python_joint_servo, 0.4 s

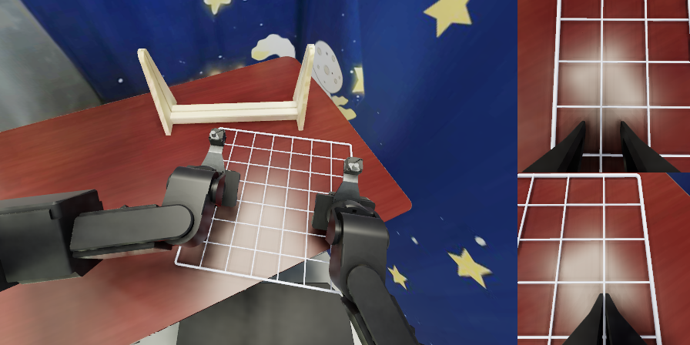R joints 13 3 26 -119 14 -33 69, 419 -139 13, 64 -11 -76, -17 -99 0, 2. L joints 35 -31 -83 119 30 74 -69, 459 105 18, 49 -8 -87, -17 -99 -1, 35. Torso joints 100. Base. Camera 219 24 476, 51 -1 -86, -1 -100 0
right.servo_j([0.229, 0.046, 0.451, -2.082, 0.250, -0.573, 1.201])
right.gripper.move(0.002)
left.servo_j([0.611, -0.537, -1.443, 2.070, 0.524, 1.288, -1.208])
left.gripper.move(0.035)
torso.move(0.100)
base.move(0.000, 0.000, 0.000)

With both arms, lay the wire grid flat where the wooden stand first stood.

right.gripper.move(0.000)
left.servo_j([0.594, -0.534, -1.429, 2.057, 0.536, 1.274, -1.184])
